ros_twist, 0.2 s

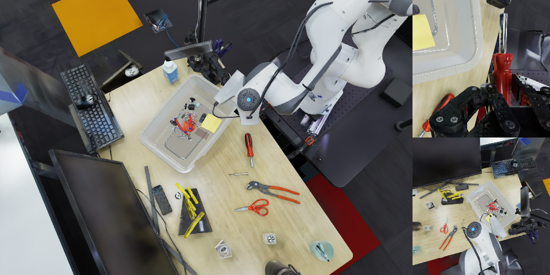R 288 -163 189, -35 -20 -92, -93 -9 37, 27. Camera 719 84 1252, -18 -22 -96, -77 64 0

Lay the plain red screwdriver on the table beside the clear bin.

twist: {linear: {x: -0.070, y: 0.039, z: -0.119}, angular: {x: 0.04, y: -0.15, z: -0.03}}
gripper: {position: 0.000}
